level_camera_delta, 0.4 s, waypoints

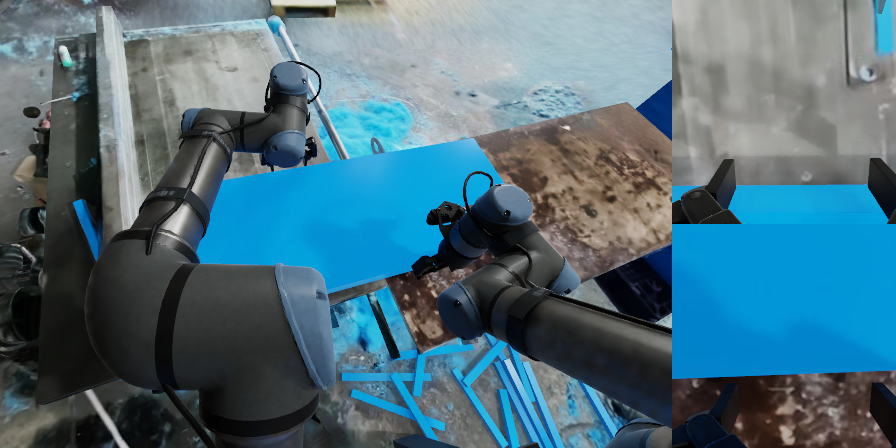R 321 692 270, 0 100 -1, 96 0 26, 87. L -60 690 568, -4 99 12, 95 0 30, 88. Camera 713, 10 87 49, 99 -11 0

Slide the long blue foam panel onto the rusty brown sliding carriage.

R502483495500500500499 L499496490500498500500
